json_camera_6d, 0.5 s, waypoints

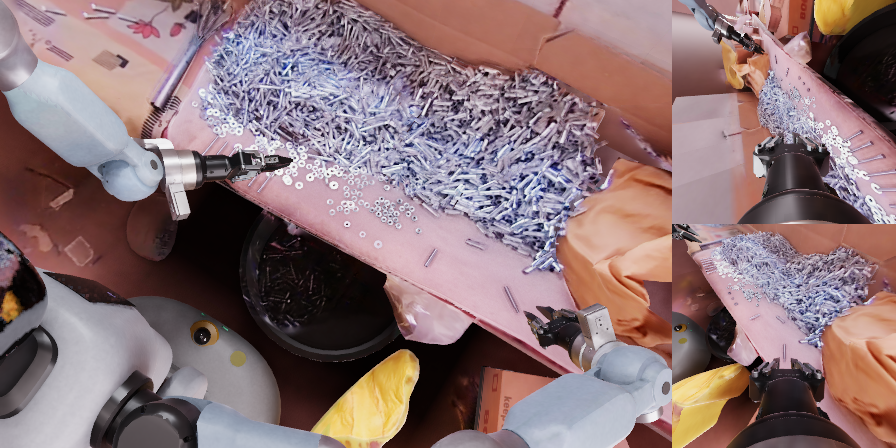R 382 169 1152, -18 -19 96, 93 -35 11, 25. L -98 -121 1175, 89 -11 44, -41 25 88, 21. Camera 1231, 0 -31 -95
{"right": {"position": [0.382, 0.169, 1.152], "rotation": [-0.315, -0.918, -0.240, 0.931, -0.348, 0.108], "gripper": 0.025}, "left": {"position": [-0.098, -0.121, 1.175], "rotation": [0.214, 0.960, -0.180, -0.407, 0.255, 0.877], "gripper": 0.021}}

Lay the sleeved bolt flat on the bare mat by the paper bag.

{"done": true}
